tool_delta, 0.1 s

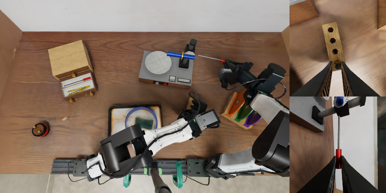R 368 614 380, -40 29 87, 5 -94 34, 14. L 212 736 158, 24 88 40, 86 0 -51, 21. Camera 786, 0 94 34, 100 0 0

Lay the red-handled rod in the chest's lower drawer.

R500500500500500500486 L521501475496505498501
